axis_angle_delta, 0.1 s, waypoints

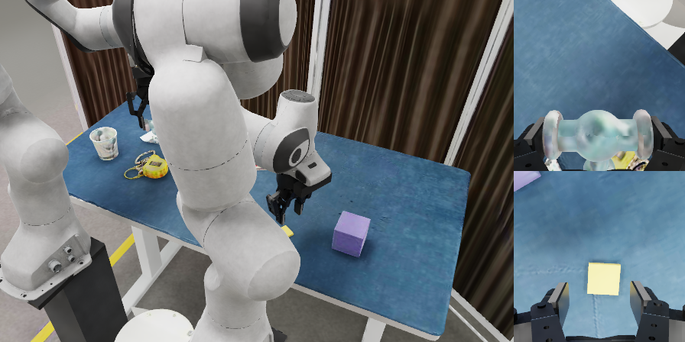R 321 -210 78, -1 -1 -100, -92 39 0, 48. L 352 202 189, -26 -29 -92, -75 66 0, 72. Camera -407 -507 856, 68 36 -64, 48 -88 1

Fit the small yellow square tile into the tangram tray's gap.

right position: -0.1 0.4 -1.3; rotation: 0.01 0.01 -1.00 2.9; gripper: 4.8
left position: 0.0 2.0 0.4; rotation: -0.65 0.23 -0.72 0.5; gripper: 3.2
